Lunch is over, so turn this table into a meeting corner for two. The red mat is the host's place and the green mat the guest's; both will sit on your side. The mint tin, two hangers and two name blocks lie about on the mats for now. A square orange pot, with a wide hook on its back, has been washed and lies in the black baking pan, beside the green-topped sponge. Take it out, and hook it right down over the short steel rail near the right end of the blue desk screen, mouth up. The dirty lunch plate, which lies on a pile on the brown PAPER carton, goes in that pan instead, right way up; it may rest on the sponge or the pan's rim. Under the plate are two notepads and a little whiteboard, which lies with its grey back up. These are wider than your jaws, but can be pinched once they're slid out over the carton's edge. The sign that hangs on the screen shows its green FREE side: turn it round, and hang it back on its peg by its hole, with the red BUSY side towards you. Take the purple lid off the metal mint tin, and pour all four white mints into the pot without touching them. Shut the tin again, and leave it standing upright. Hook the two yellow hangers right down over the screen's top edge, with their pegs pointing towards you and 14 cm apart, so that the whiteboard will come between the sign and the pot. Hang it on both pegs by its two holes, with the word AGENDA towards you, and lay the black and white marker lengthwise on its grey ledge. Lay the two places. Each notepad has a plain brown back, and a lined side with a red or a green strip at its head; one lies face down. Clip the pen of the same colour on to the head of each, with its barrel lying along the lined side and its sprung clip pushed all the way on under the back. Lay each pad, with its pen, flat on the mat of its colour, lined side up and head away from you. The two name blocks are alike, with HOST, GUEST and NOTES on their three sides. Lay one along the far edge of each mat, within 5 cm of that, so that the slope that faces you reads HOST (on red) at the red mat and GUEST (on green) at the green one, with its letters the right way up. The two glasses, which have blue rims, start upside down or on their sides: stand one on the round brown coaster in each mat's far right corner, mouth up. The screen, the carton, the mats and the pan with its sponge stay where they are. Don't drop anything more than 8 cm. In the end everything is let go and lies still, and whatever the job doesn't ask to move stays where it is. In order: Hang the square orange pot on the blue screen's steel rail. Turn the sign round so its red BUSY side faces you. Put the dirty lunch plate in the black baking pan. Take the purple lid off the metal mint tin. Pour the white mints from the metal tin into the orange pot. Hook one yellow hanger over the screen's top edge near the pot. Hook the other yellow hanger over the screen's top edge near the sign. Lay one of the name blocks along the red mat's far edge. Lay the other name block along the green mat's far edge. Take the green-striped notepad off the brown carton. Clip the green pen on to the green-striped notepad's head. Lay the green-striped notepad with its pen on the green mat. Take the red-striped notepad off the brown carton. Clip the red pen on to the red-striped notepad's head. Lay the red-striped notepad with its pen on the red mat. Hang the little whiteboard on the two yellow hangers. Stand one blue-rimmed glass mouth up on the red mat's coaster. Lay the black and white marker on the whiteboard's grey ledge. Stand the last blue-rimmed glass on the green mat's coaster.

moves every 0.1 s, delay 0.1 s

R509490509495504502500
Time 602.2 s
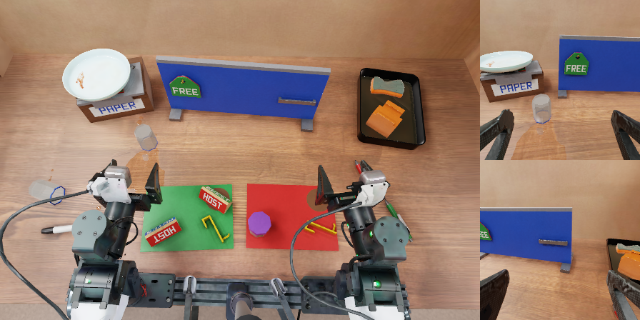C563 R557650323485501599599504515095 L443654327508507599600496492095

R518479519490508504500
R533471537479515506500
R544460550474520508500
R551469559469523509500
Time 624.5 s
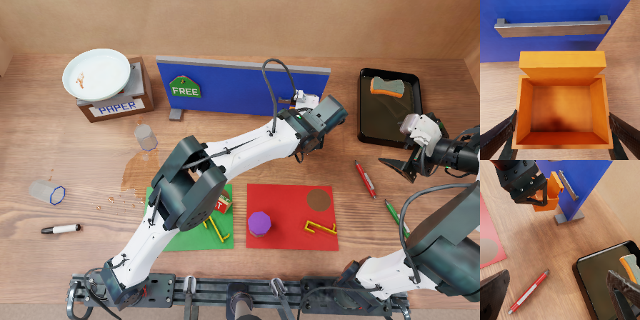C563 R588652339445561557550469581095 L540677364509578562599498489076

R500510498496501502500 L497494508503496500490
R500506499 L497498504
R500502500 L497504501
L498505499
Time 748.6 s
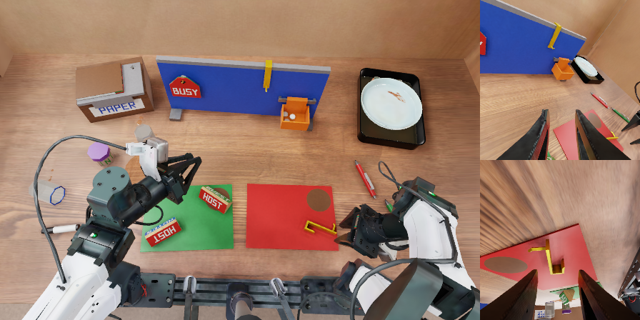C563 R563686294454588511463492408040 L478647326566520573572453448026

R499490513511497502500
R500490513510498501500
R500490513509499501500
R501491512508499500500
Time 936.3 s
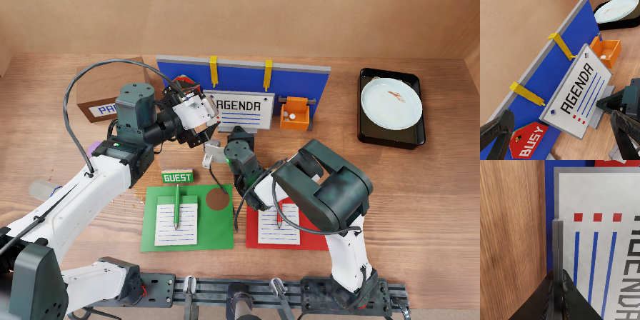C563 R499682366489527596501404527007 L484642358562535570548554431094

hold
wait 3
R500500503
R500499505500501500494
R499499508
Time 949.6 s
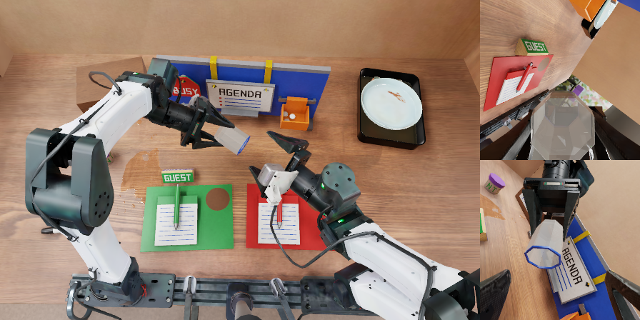C563 R512649330427509568538422550092 L496655345588546490544426550050

R498503501497499500500 L505484499497500492490
R498503502497499500500 L505485500500500493490
R498504502497499500500 L505486500500501494490
R498503502497500501500 L504488500501501495490
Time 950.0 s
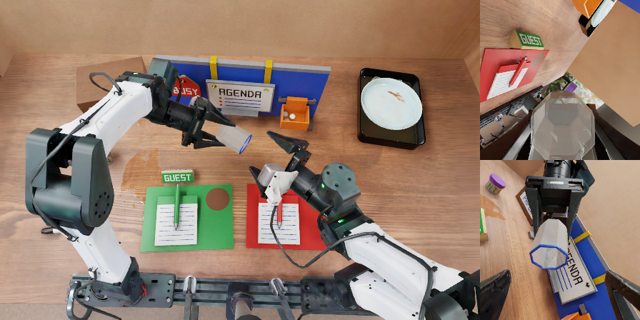C563 R512649330427509568538423551092 L497653344590542489541426553050

R499503502 L503490500502501496490
R500501502 L502492501502501498490
R500500502 L501494501
R500499502 L501495502
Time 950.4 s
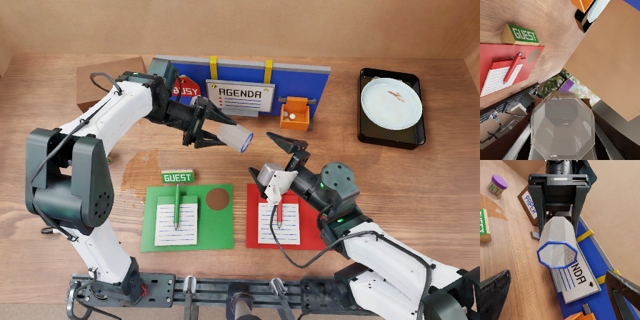C563 R512650330427510567538424553092 L498652344591539488539425554050

R500498502 L500497502
R500497501 L500498501
R500497501
R500497501
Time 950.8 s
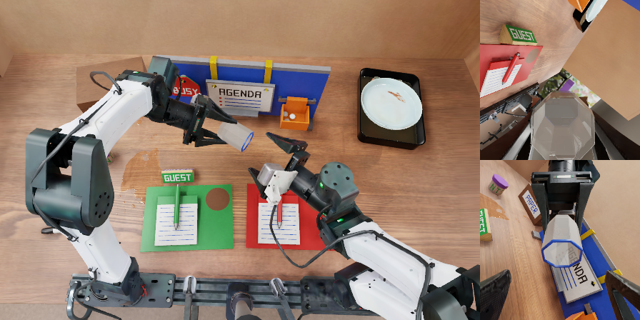C563 R512651330427511567538425553092 L498651345591539489539424552050

R500497501
R500497501
R500497501
R500497501
R500498501
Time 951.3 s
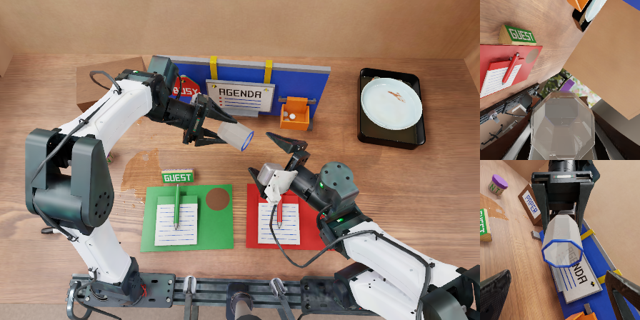C563 R512650331427510567538424553092 L498651345591539489539424552050

hold
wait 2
R497499503
R493499505
R494500504
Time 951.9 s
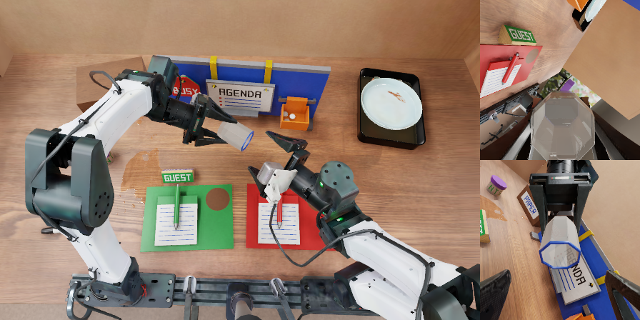C563 R511649331426509567538424553092 L498651345591539489539424552050

R495502504
R495501505500501499500
R495502506
R495502506
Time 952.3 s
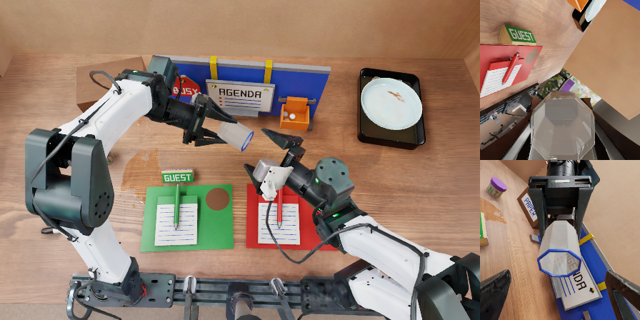C563 R509649333426509566538424553092 L498651345591539489539424552050

R494502506
R494502506
R497502505
R500502503
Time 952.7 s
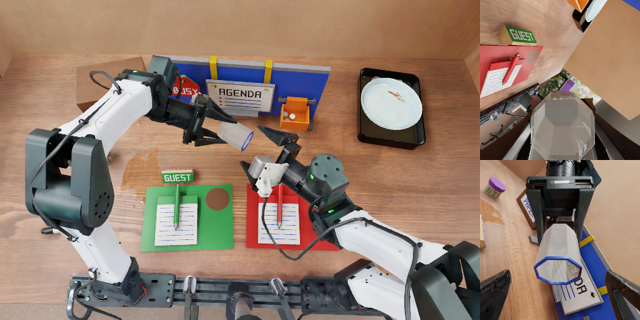C563 R507649334426509566538424553092 L498651345591539489539424552050

R500502502
R500502501
R500502501
R500503501
R501503501
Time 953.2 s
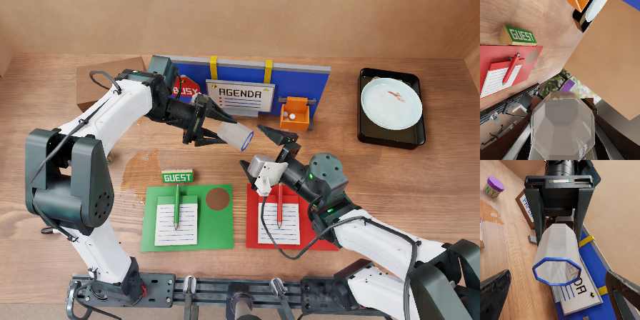C563 R507649334426510567538424553092 L498651345591539489539424552050

R501502501
hold
R496501504
R492502507
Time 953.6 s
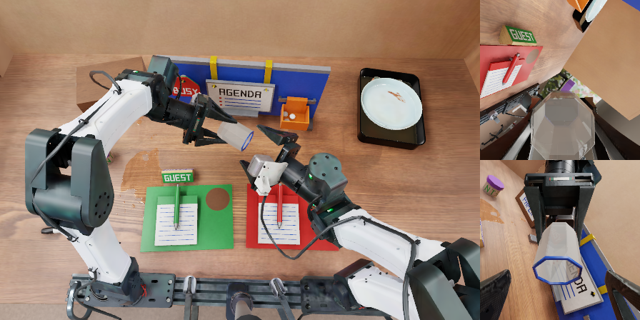C563 R507649335427510567538424553092 L498651345591539489539424552050

R489501509
R490500509
R492499508
R496500505
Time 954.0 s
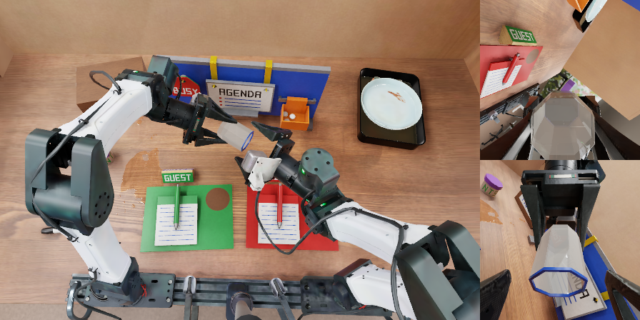C563 R504650338426510567538424553092 L498651345591539489539424552050

R496500504
R495500504
R493500505
R493500505
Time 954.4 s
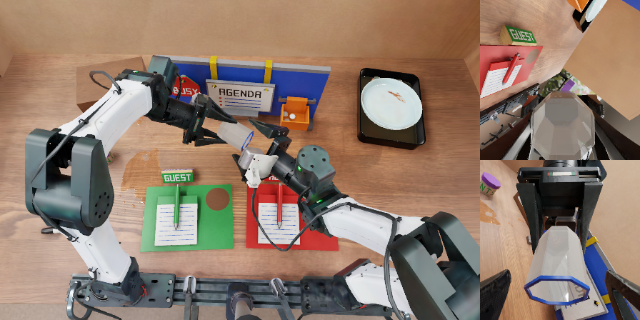C563 R502650339427510567538424553092 L498651345591539489539424552050

R496500504
R499499502
hold
hold
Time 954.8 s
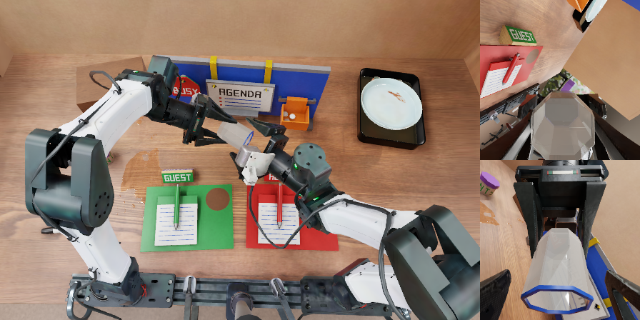C563 R501650340427510567538424553092 L498651345591539489539424552050

R500499500500501500460
R500499500500501500460
R500499500500500500460
R500499500500500500460
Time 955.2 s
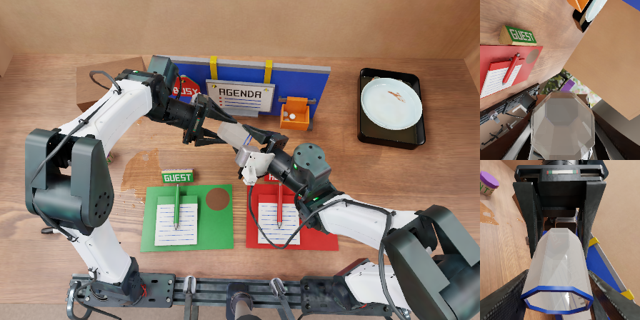C563 R501650340427510568538424553051 L498651345591539489539424552050

R500499500500500500460
R500499500500500500460
R500499500501500500460
hold
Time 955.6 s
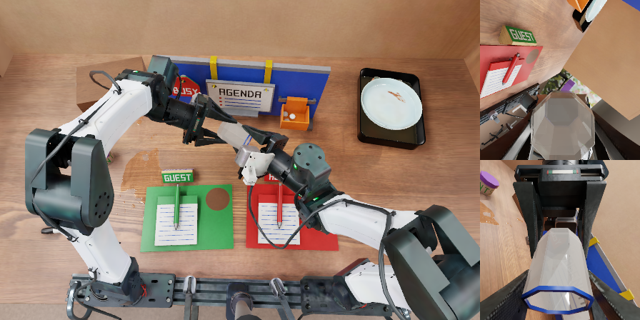C563 R501650340427510568538424553051 L498651345591539489539424552050

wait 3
L500500500500500500524
L500500500500500500524
L500500500500500500521
hold
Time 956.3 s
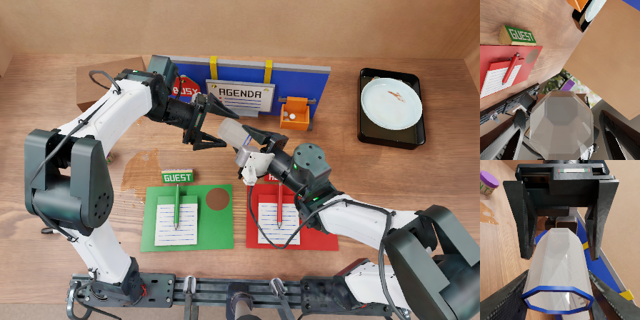C563 R501650340427510568537423552051 L498650345591539489539424551073

L500502500
hold
hold
hold
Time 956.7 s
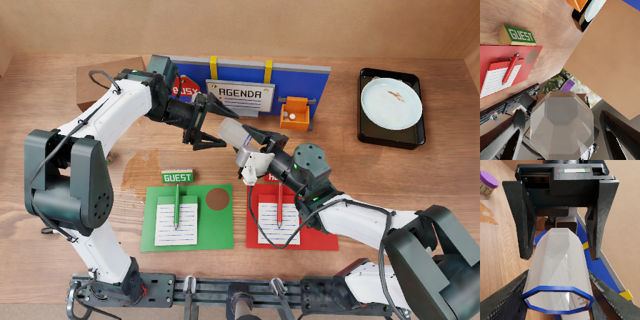C563 R501650340427510568538423552051 L498650345591539489539424551073

L491499506501498500500
L483496513502497500500
L476493513502498500500
L470494512503499500500
L458500507502499502500
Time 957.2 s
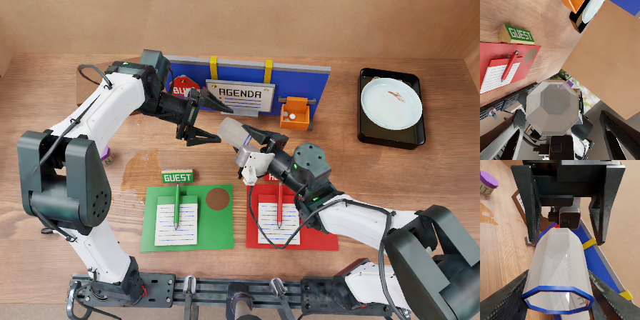C563 R501650340427510568538423552051 L492645346591540491538425554073

L448503504501499504500
R512502500499504493490 L439516490499492511500
R525503500498508487490 L436532476496487518500
R538502496497510477490 L435540461489483523500
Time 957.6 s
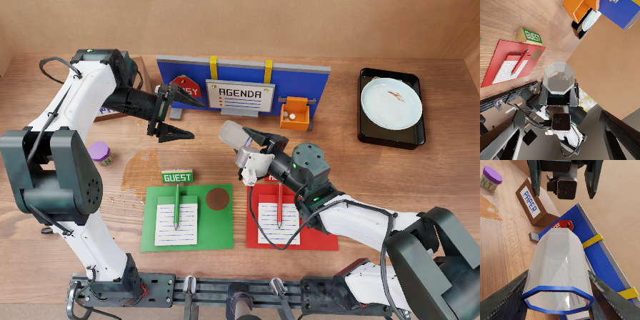C563 R503655339429521568532424557051 L474646344589545497537430561073

R545499494498511471490 L434538458487481525500
R549500493498510466490 L433539459485480526500
R550499495498508464490 L433543458482479526500
R551505496495504462490 L432543457481479526500
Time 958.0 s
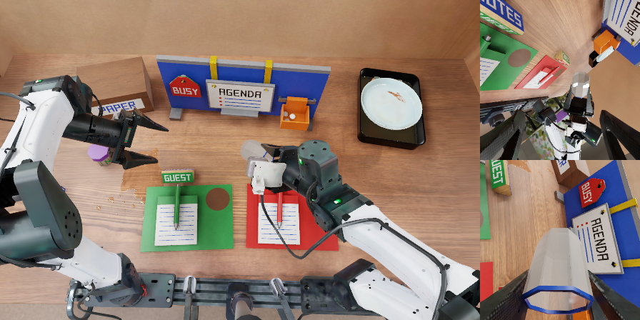C563 R518662332450556566509428568051 L453654333576565511536445575073

R550511496492501460490 L432543456480478526500
R550512495489497460490 L431542455480478526500
R549513494487494461490 L431542453479478526500
R550513494484490463490 L431541452479478525500
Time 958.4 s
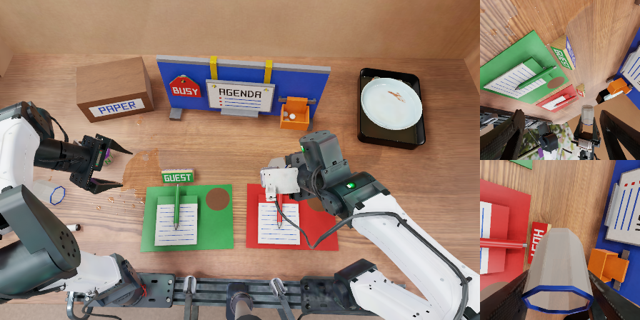C563 R534668326480584550480446582051 L431663322553583518526464590073

R549513492482488464490 L432540450479478525500
R549514491479485466490 L433539448478478524500
R548515490476483468490 L433538447478478524500
R541525488478485474490 L435540446477478522500
